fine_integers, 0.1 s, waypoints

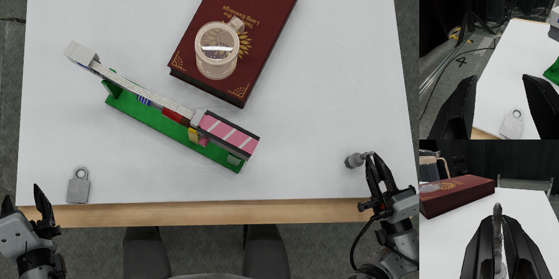R 231 -305 117, 97 26 4, 26 -97 0, 8. L 186 279 208, 88 32 -35, 34 -94 -1, 42. Camera 125 -11 952, 18 -1 -98, -4 -100 0
23084,-30536,11729,-20340,-2663,-21266,771,18611,27869,20762,-23877,-4128,-16567,4153

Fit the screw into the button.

22963,-30295,11243,-20383,-2792,-21108,2103,18711,27927,20827,-23869,-4140,-16634,4161
